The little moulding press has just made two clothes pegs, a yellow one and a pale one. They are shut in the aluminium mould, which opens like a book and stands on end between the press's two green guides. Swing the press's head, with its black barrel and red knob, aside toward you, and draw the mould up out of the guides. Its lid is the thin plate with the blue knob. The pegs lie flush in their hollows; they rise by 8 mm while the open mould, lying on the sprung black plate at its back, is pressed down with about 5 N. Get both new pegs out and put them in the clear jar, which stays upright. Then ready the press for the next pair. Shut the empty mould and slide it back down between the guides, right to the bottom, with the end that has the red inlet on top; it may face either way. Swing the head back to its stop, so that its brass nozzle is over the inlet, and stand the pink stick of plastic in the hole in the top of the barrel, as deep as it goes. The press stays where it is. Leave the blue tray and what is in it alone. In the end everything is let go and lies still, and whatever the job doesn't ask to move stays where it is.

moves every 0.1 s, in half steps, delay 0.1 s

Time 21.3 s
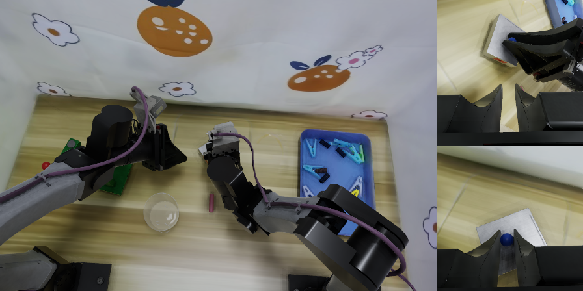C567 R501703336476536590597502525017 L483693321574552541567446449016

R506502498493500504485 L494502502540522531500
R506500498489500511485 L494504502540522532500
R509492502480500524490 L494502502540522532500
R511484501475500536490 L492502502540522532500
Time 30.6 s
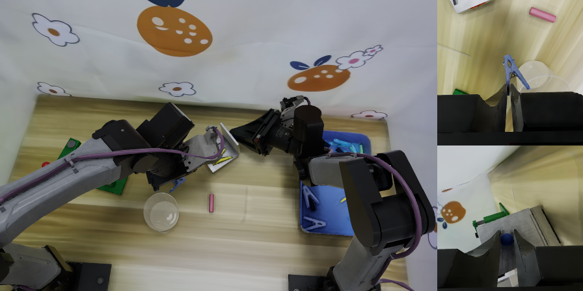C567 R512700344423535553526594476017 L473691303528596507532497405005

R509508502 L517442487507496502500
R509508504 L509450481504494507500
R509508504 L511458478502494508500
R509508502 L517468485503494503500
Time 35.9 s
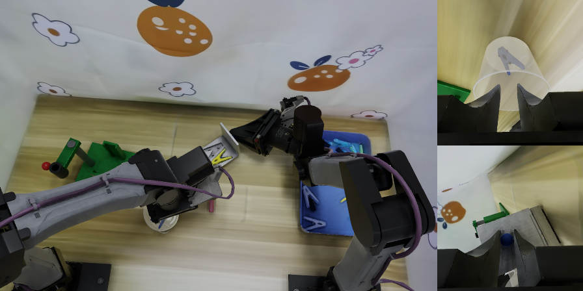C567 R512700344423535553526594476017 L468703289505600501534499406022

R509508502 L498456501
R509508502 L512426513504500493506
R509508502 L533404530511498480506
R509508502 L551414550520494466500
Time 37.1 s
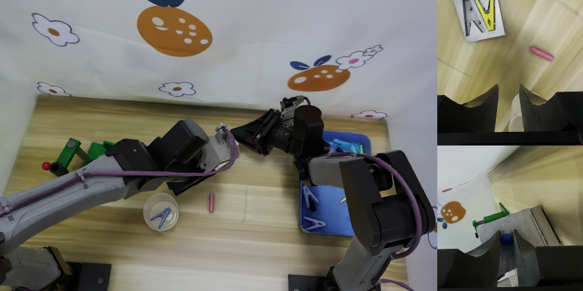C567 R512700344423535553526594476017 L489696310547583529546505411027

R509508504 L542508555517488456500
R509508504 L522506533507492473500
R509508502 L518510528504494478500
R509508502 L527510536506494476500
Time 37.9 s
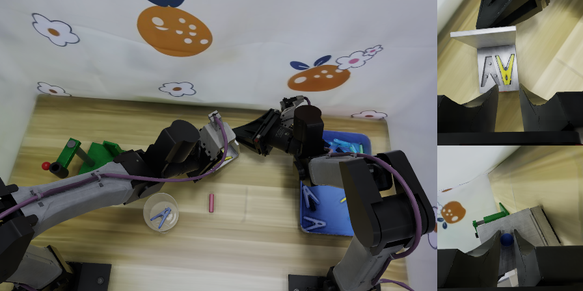C567 R512700344423535553526594476017 L501700322567559544554502416027

R509508502 L508512521503496489500
R509508504 L503516518500496492500
R509508502 L502510516500498494500
R509508502 L500510515500498494500
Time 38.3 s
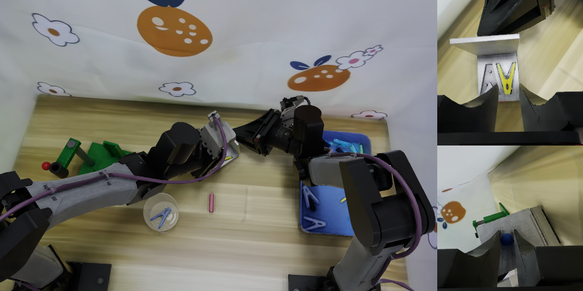C567 R512700344423535553526594476017 L503702325569555547555501417027

R509508502 L497512511
R509508504 L494516508
R509508502 L494512508
R509508502 L496504509
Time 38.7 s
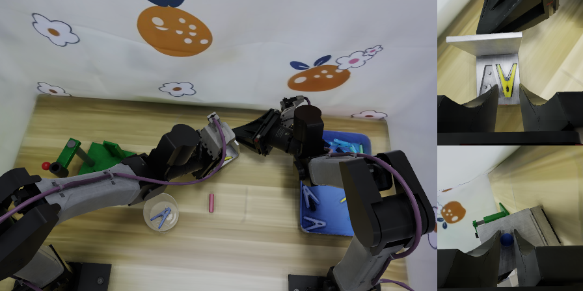C567 R512700344423535553526594476017 L504705325569555547556501417027

R509508502 L496498509
R509508504 L496496509
R509508504 L496496509
R509508502 L496496509
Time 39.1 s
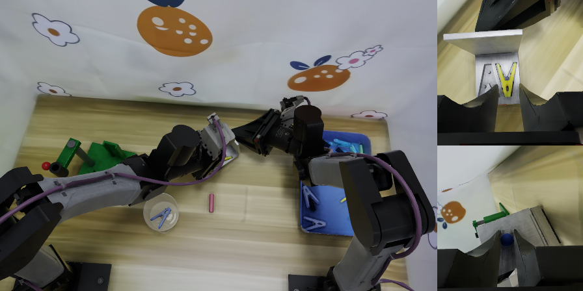C567 R512700344423535553526594476017 L504705325570554547556500417027

R509508502 L498498507
R509508502
R509508504
R509508504
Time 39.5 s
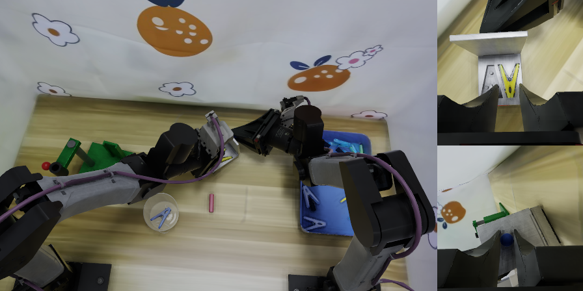C567 R512700344423535553526594476017 L503705326570554547556500417027

R509508502
R509508502
R509508502
R509508502
R509508502 L498506499
R509508504 L497512497502498499500
R509508502 L494526493
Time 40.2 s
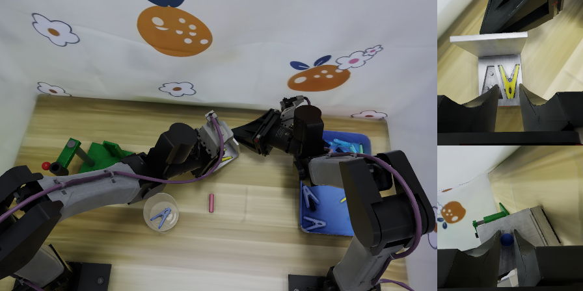C567 R512700344423535553526594476017 L503705326571552547556500417027

R509508502 L493538491499496502500
R509508502 L496542493499496502500
R509508502 L499538496
R509508502 L499526498
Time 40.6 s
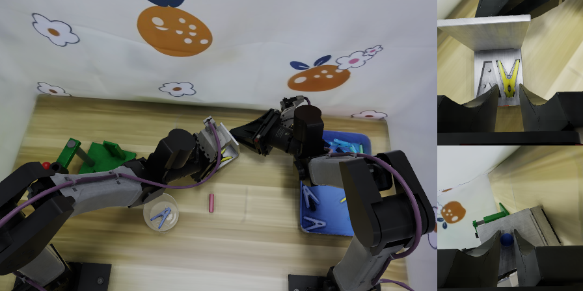C567 R512700344423535553526594476017 L503711326571552548556499417027

R509508502 L499516498
R509508504 L495516497497496505500
R509508502 L495516495497496505500
R509508504 L495516495497496505500
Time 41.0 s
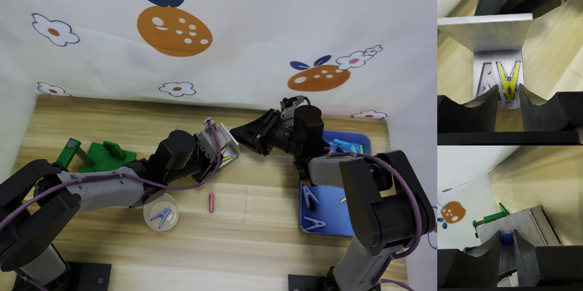C567 R512700344423535553526594476017 L504711326571551548556499417027

R509508502 L495516495498496507500
R509508502 L495516495498496507500
R509508502 L495516495498498507500
R509508504 L495516495498498507482
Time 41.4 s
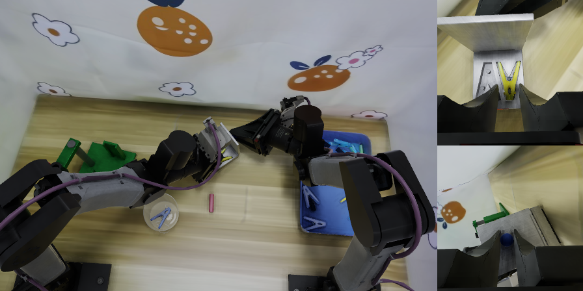C567 R512700344423535553526594476017 L503711326571551549557499418024

R509508502 L495514497499498504482
R507508502 L496514495497500505489
R507508502 L496516493497500505495
R509508502 L496516493497500505495
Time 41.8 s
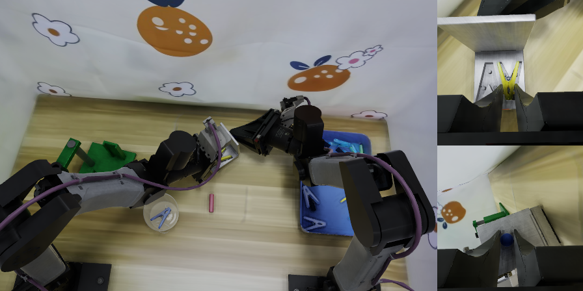C567 R512700344423535553526594476017 L503711326570551550558500418015

R507508502 L496514495497500505495
R509508502 L496514495497500505504
R507508502 L496514495
R509508502 L497506497
R507508502 L499502496499502502500
R507508502 L502486499501502498500
R507508502 L502476499505502496500
R507508502 L504460501507502494500
R507508502 L504446501508502492500
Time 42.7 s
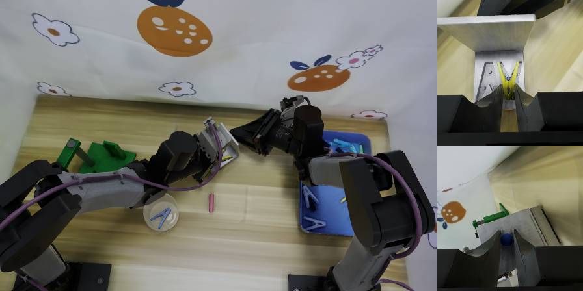C567 R512700344423535553526594476017 L503711326570551550558500419015

R507508502 L504426501509500487500
R507508502 L504408501510496485500
R509508504 L495398491501486489500
R510508508 L486398481490476494500
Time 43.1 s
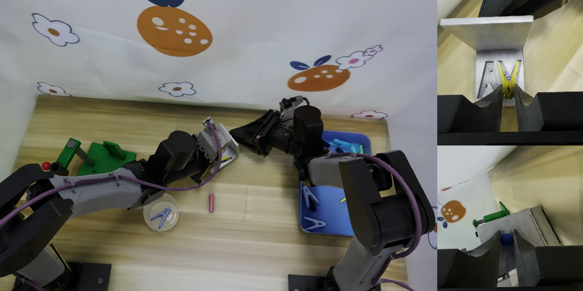C567 R512700343422535552526593476017 L499709322565559549561499421015

R510508506 L490392480484468494500
R510508508 L499376490487464489500
R510508508 L502374493488460487500
R510506508 L500380492486458487500
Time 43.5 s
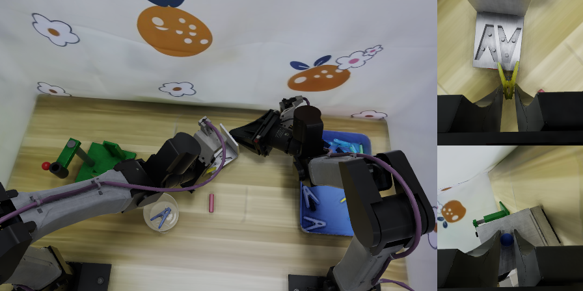C567 R512700343422535552526593476017 L493704315550573547572496431015

R510508508 L497390488486458487500
R510506508 L496398485486456487500
R510506508 L497402482484456488500
R510506508 L499404480484456486500
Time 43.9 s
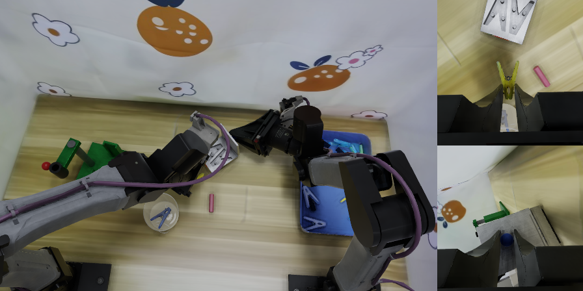C567 R512700343422535552526593476017 L486698307530585542585495448015

R510506508 L499408482486456485500
R510506508 L498416478484458488500
R510506508 L497420476482458488500
R510506508 L499426475482458488500
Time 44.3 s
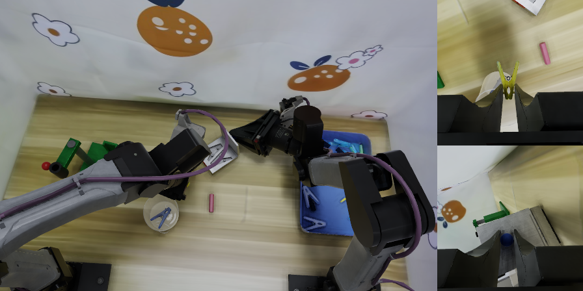C567 R512700343422535552526593476017 L479691300514593533595497468015

R510506508 L498442471481458491500
R510506508 L500454469477458492500
R510506508 L512462482486470487500
R510506508 L515466486487472485500
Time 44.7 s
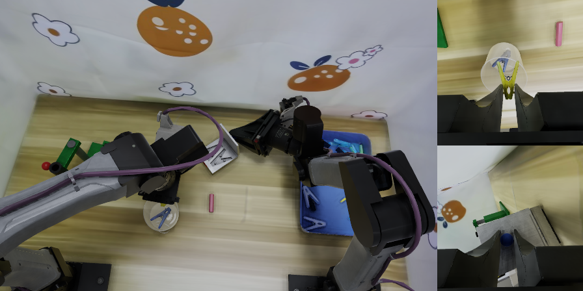C567 R512700343422535552526593476017 L474687293501598522599502487015

R510506508 L510468485488474487500
R510506508 L508472485489476489500
R510506508 L512472492492478486500
R510506508 L513472496494480485500
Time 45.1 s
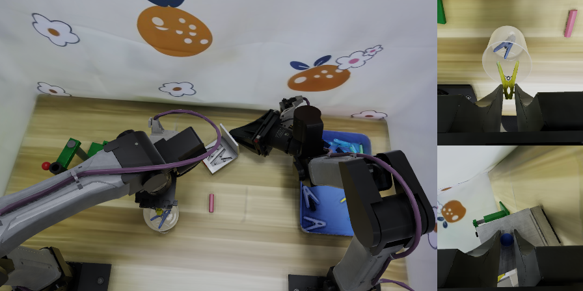C567 R512700343422535552526593476017 L473687289497599514600504496015

R510506508 L512472499494482487500
R510506508 L512474499494484487500
R510506508 L512474499496484487500
R510506508 L513474501496484487500
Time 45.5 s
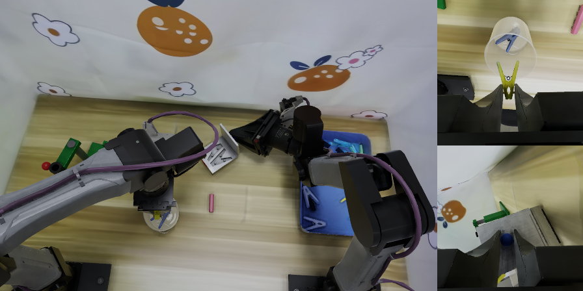C567 R512700343422535552526593476017 L471687287493599508600506502015

R510506508 L515474502498486486500
R510506508 L516474506500490485500
R510506508 L519474507502492485500
R510506508 L517474510504494484500
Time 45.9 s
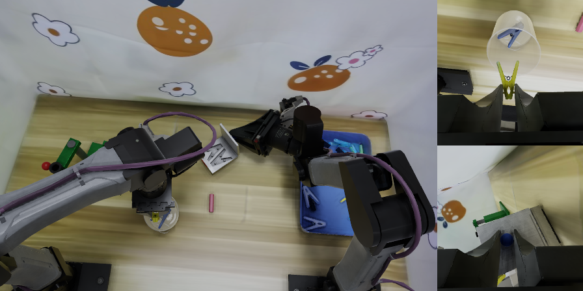C567 R512700343422535552526593476017 L470687285492600505600507506015

R510506508 L518474512504494484500
R510506508 L518474512504494484500
R510506508 L518474512504494484500
R510506508 L517476510505496486500
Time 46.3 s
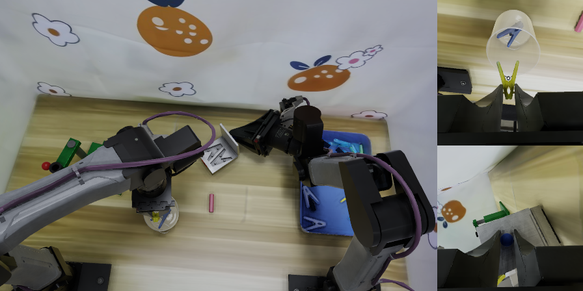C567 R512700343422535552526593476017 L471686286494600504600506507015

R510506508 L512480505506498490500
R510506508 L505484503504498493500
R510506508 L502488501503500495500
R510506508 L502494501
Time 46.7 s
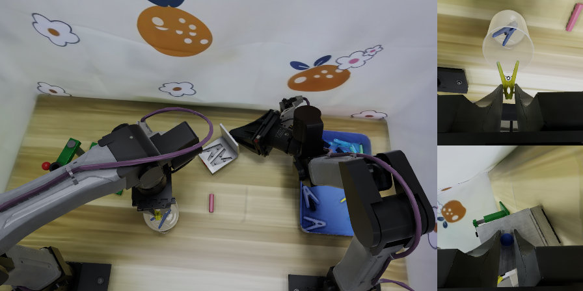C567 R512700343422535552526593476017 L472684286498600505600502509015

R510506508
R510506508
R510506508
R508494506502504493490 L499512502
R507480504506504490490 L499522502
R501476504516504477490 L497546503
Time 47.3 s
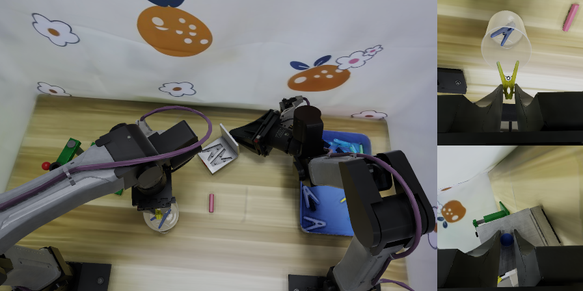C567 R512700343423537552527593475017 L474684287500600507600499509015

R495476504526504466490 L489568497
R489476505534504459490 L483582492496502507500
R487478506538504458490 L483588490494502508500
R487480504540504458490 L480578489494502508500
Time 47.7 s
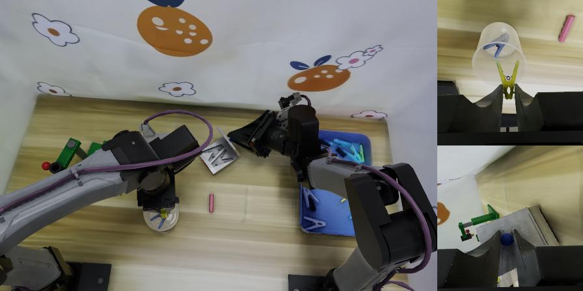C567 R511699341430545556544588485017 L475694289503600509599497509015

R487482504540504456490 L480568487492502510500
R487486504539504454490 L482550486492502510500
R487486504539504454490 L482538488492502510500
R489488505538504456490 L484530488492502510500
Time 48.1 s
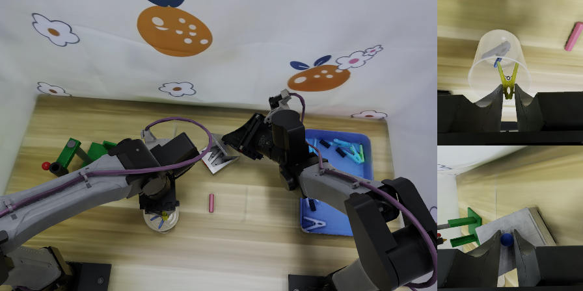C567 R507699340441549564564576501017 L474698288502600509599497510015

R491490505536506457490 L485528490494502510500
R493492504536506457490 L485528490494502510500
R495492504536506457490 L485528490494502510500
R497494503534506457490 L487522491494502508514
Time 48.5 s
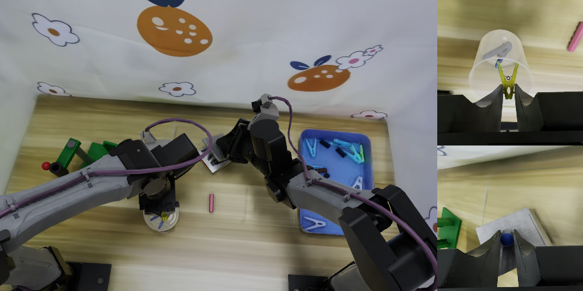C567 R504700338452550572581557514017 L473700288500600507600499510015

R497496505534506459490 L492512494497502505511
R498498507534508459490 L496484499499502502507
R498500507534508459490 L498458499
R498498509534508459490 L503434503
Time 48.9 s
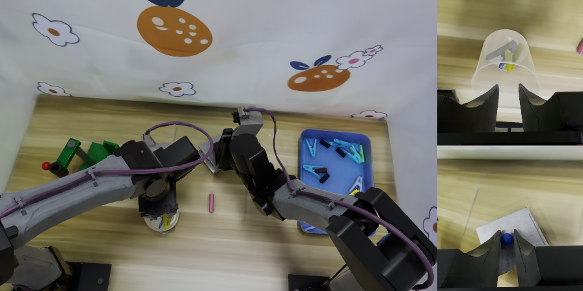C567 R501702336464546581593529524017 L471700286495600503599505509026

R499498511532508460490 L514416513506502492500
R501498510530506465490 L516434514508502490500
R501496510527506470490 L513456511508502490500
R501490512518506483490 L508470508506500492500
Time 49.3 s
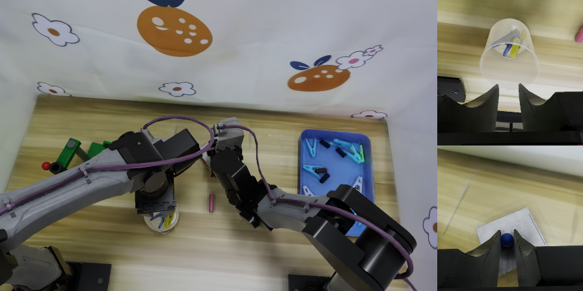C567 R500705335473540588596505527017 L472694287496600504600504509026

R503486512512506490490 L508474506505500495500
R504482513508506500490 L512470513507498488540
R504482513506506500490 L518466520509496481540
R504484513505506503490 L526462532514490467540
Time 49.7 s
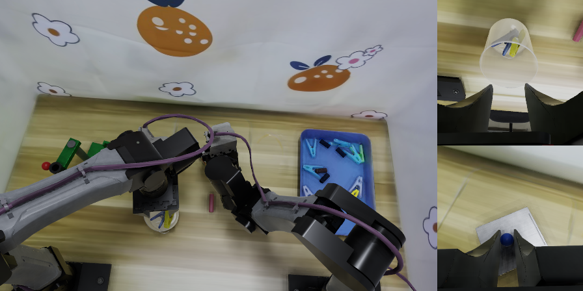C567 R500705335474538589596501527017 L472692287498600505599502510066

R504484513505504503490 L535458542517488456522
R500462515508504508531 L532462541516486454515
R496440516511504511531 L526472532511486456500
R504424493511502516524 L527490530507486457500
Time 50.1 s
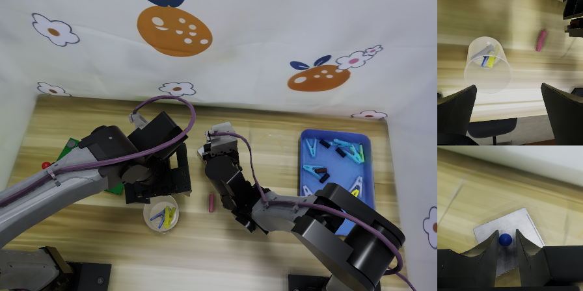C567 R502704337479537591597498523046 L479686297522596519595475516087

R503410466510494522500 L529500531507484457500
R501424466510494520500 L518502512500490471500
R514430475510494522500 L515504508499490473500
R531438477508494521500 L521502517502488468500
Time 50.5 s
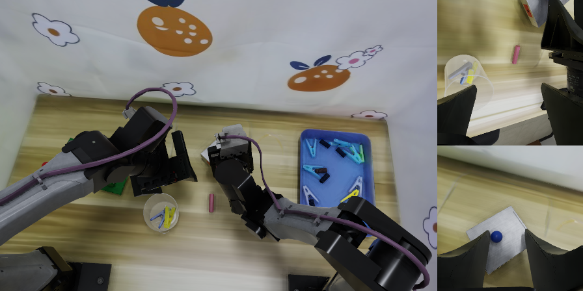C567 R508699333480535591597498522047 L483687303539588526588456519087

R539442477505494519500 L520502519502488468500
R545446490505492519500 L520506519501486466500
R542450495506488521500 L523506525504486462500
R522456498506486521500 L516504514500488469500
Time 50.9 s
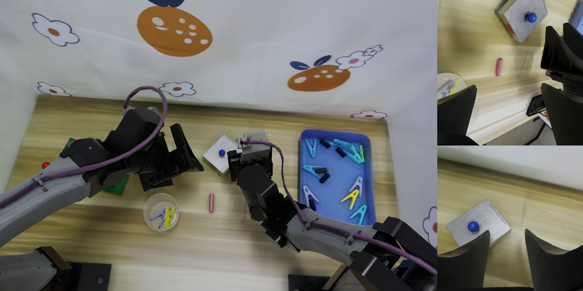C567 R524696330485535592598498517047 L488689311554576536575437521087

R495458497506482521500 L516508514499488467500
R479460498505482519500 L525506524503486460500
R470458498506482521500 L526516528504484455500
R466456499508484521500 L523532525500484456500
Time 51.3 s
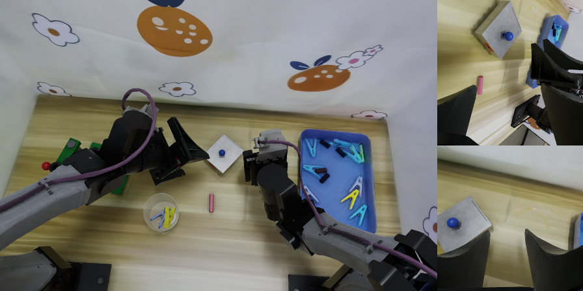C567 R526696330483536592598498519047 L493687317566558547558420518087

R466458499508486521500 L520550519494486462500
R466460499508486521500 L514554513489488468500
R466458499508486521500 L511544509489490474500
R466456499508488521500 L505540503488492480500
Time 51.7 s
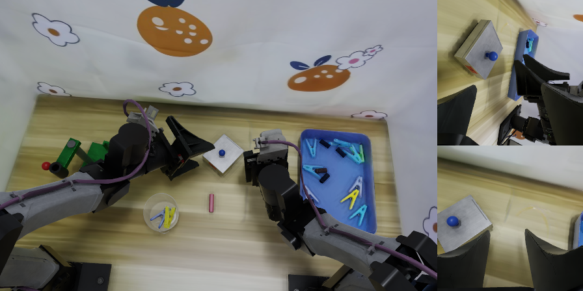C567 R526695329481535592598499521047 L497692323574540555537409517087

R469462500507490519500 L502536499488494487500
R475476501504492513500 L499534498490496492500
R484486500501494510500 L499530498492498494500
R488488501502496506500 L499528498494498493500
